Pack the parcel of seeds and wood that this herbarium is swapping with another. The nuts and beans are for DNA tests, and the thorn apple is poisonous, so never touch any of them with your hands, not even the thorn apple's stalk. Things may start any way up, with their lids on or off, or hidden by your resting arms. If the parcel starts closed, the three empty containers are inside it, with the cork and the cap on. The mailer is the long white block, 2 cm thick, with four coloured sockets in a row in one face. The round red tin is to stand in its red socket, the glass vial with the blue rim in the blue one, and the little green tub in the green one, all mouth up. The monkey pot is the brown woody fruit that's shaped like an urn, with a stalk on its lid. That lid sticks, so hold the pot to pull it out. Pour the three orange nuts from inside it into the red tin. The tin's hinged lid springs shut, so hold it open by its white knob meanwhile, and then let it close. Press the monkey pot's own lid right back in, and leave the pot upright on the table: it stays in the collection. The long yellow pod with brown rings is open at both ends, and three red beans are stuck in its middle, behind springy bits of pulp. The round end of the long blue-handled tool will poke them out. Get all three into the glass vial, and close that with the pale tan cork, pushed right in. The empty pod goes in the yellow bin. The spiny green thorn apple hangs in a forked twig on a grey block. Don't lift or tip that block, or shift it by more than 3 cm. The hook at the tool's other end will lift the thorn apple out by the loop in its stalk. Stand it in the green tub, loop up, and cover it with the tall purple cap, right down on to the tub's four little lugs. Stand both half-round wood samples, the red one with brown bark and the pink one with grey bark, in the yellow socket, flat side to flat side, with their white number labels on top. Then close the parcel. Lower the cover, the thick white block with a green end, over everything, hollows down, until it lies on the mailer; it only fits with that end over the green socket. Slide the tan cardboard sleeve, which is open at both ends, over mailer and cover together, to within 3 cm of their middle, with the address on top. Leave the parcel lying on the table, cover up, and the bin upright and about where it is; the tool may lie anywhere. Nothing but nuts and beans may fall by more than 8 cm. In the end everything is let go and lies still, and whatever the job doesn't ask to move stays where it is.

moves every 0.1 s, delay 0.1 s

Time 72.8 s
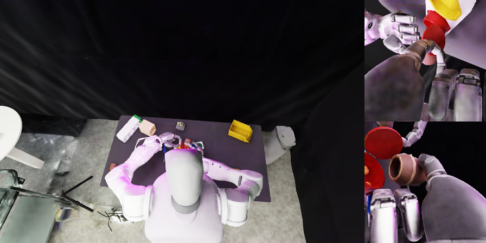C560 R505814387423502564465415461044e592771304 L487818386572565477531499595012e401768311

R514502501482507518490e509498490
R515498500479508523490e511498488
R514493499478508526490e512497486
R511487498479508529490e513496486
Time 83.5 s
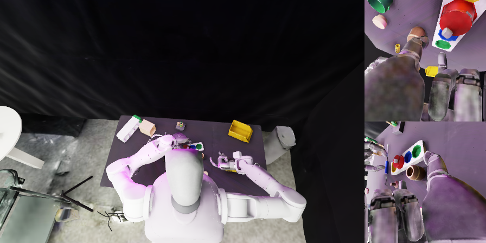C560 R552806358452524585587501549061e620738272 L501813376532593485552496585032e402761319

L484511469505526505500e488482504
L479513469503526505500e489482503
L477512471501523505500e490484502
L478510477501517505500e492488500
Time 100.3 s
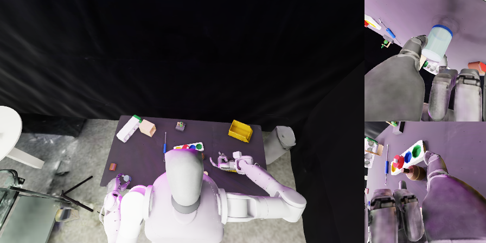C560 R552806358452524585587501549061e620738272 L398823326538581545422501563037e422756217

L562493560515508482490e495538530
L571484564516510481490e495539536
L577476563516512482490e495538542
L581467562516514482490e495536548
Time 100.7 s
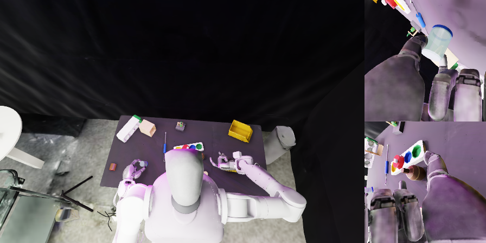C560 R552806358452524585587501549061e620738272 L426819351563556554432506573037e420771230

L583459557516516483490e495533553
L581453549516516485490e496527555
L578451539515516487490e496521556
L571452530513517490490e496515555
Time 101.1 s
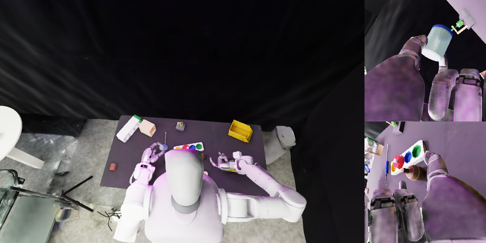C560 R552806358452524585587501549061e620738272 L461802374585526546452502588037e418784252

L564456522512516493490e497510552
L556461515511514495490e497505547
L546467509509512496490e497501541
L535474505506510498490e498499533
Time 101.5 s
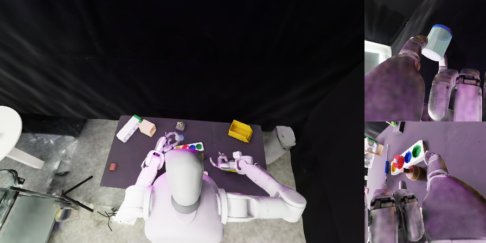C560 R552806358452524585587501549061e620738272 L487785383595511528473490596037e416788272

L524482503505507499490e498498524
L514490501503504499490e499499514
L505496500e500499505
hold
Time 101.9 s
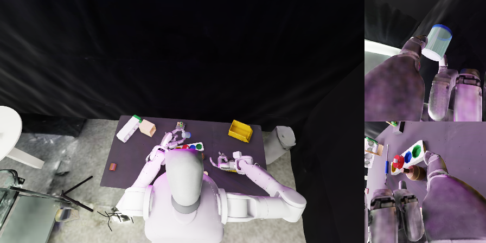C560 R552806358452524585587501549061e620738272 L496778384598507520481485597037e416787281

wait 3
R500500501501500499500e500500500
R501502503503500497500e500502501
R503505507505500495500e499504501
R505508512507501493500e498507503
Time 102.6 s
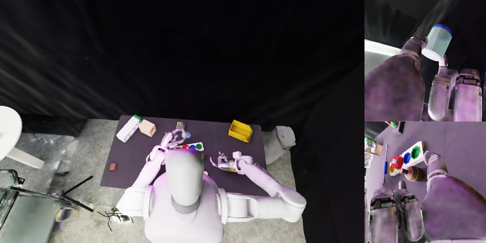C560 R552807359453523585587497549061e620739272 L496778384598507520481485597037e416787281

R507509516510501491500e498509503
R508510519513500489500e497511504
R509510522515500487500e496513505
R509509525516501485500e495514506
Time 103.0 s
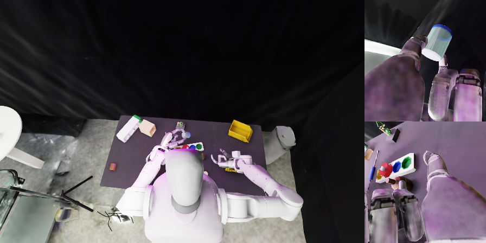C560 R555811366456515589586476546061e619743274 L496778384598507520481485597037e416787281

R509507528518501485500e495515507
R509504530520501484500e494516508
R507501531522500484500e493517509
R504497532523500484500e491518510
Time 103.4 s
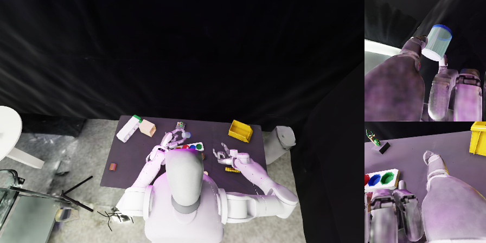C560 R560813379459499591577445534061e616750277 L496778384598507520481485597037e416787281

R501493532524500484500e490518511
R498489530526499484500e489518512
R494486529527498484500e488518513
R489482526527497486500e487517514
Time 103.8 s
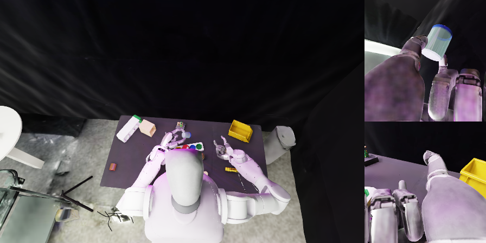C560 R560809392455475586560420508061e612757282 L496778384598507520481485597037e416787281

R484479523527497487500e486516515
R479478519528496487500e485516515
R474477514527494488500e485515515
R470476509527493490500e484514516
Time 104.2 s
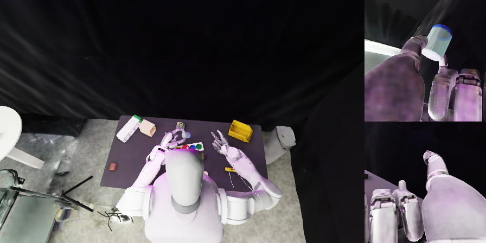C560 R552800401443453568543413476061e606764288 L496778384598507520481485597037e416787281

R467477504526492491500e484512516
R464479499525490492500e484511515
R463480495524489493500e484510515
R463483491522489494500e484509514
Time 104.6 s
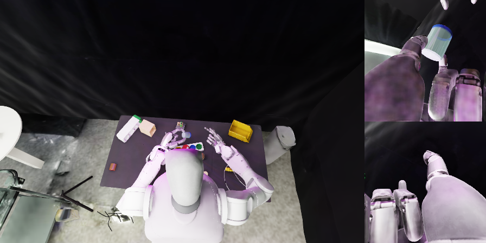C560 R538791401429441538537423449061e599769295 L496778384598507520481485597037e416787281

R463486488520489494500e484508513
R465489486518488495500e485506513
R467491485517488496500e485505513
R470493484515489497500e486505512
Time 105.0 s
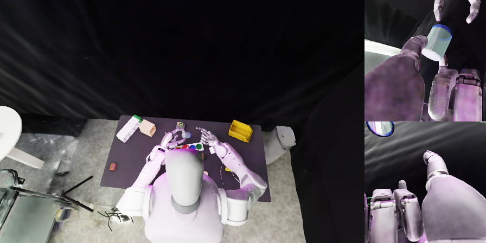C560 R523785396420441507541437435061e593773300 L496778384598507520481485597037e416787281

R473495484513489497500e488504510
R477497486511490497500e489503509
R482497488508492498500e491502507
R486498490506494499500e493501505
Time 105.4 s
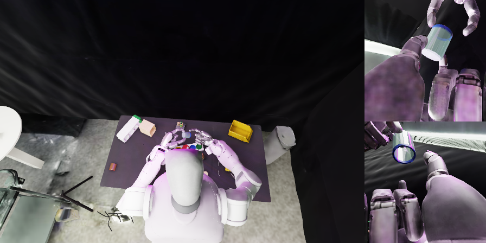C560 R512784389418445484549447431061e588774304 L496778384598507520481485597037e416787281

R490499492505495499500e495501504
R494499495503497499500e497501503
R498499499e499500501
hold
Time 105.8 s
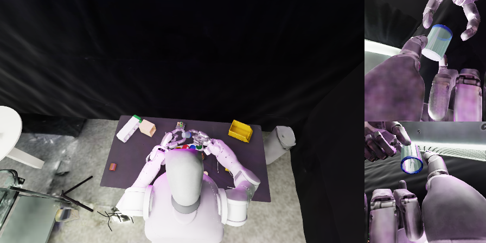C560 R508783386418447476552450431061e586775305 L496778384598507520481485597037e416787281

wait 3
R494496498500500501500e498503499
R484489496500499502500e495507496
R483488496e494507495
R492494498e497504497
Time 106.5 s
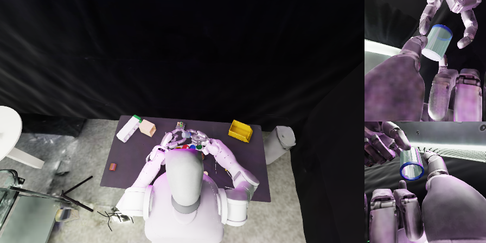C560 R504780385420446475554451431061e585776305 L496778384598507520481485597037e416787281

hold
hold
hold
hold
R500500500500500500460
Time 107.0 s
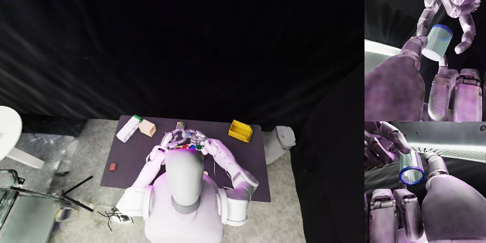C560 R503779385420446475554451431061e584777304 L496778384598507520481485597037e416787281

R500500500500500500460
R500500500500500500482
R500500500500500500487
R500500500500500500487
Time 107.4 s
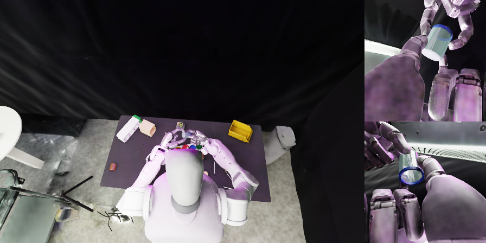C560 R503779385420446475554451432037e584777304 L496778384598507520481485597037e416787281

R500500500500500500487
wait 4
L500500500500500500521
L500499500500500500521
L500499500500500500512
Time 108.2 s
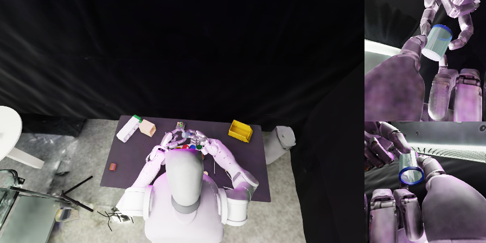C560 R503779385420446475554451432037e584777304 L496778384598507520481485597044e416787281

hold
hold
hold
L481502499e491497493
L442502493499499500500e473489477
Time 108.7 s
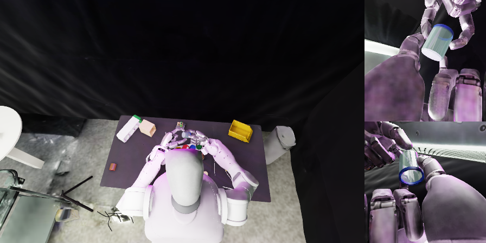C560 R503779385420446475554451432037e584777304 L495778384598507520481485597050e414786280

L419497486e461480467
L438493485500501501500e468481474
L475496492e486491489
L496500497
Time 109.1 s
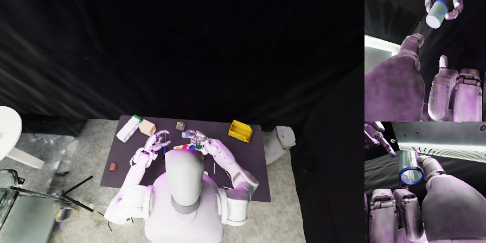C560 R503779385420446475554451432037e584777304 L470776379598507520481486597050e403781271

hold
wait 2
R499500500e501500500
R495499497503498497490e501498502
R490498493506496493490e503496504
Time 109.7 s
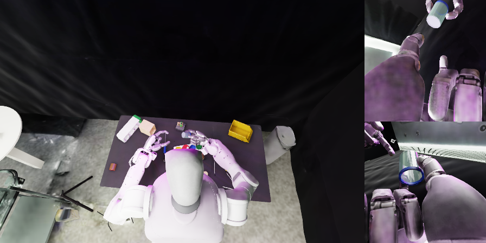C560 R503779385419447474554451431037e584776305 L469776378598508520482486597050e403780270

R487499489509494490490e504493506
R485501486512493487490e505491508
R484501484515491484490e505489509
R484504483517490482490e505488511
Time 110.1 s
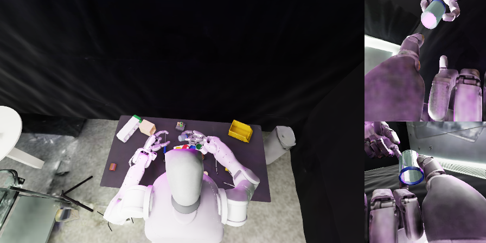C560 R497779379415466459553453429037e586773307 L469776378598508520482486597050e403780270

R486508482519490480490e506486512
R489511483521489479490e507484512
R494513485522489478490e507482512
R498516488523489477490e508481511
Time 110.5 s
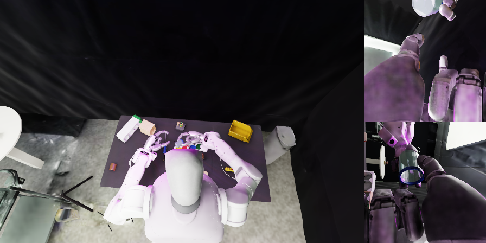C560 R491784370421513440551461423037e589766313 L469776378598508520482486597050e403780270

R504518492525489476490e507481511
R509518496526489476490e508480510
R513517501525490477490e508479509
R517515506525490478490e508480508
